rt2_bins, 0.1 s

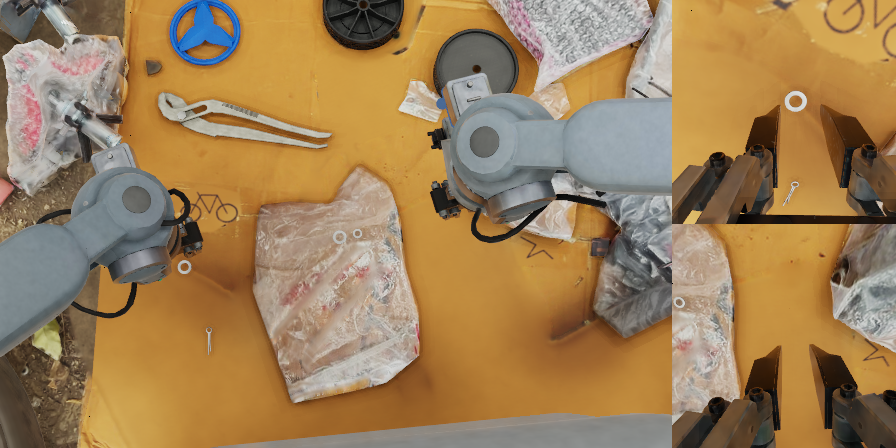R 310 -142 114, -1 0 -100, 16 -99 0, 19. L 297 211 44, 0 -1 -100, 28 -96 1, 26. Camera 120 28 1193, 17 -2 -99, -10 -99 0

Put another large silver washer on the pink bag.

0 128 118 131 129 128 128 206 128 128 126 128 127 129 189
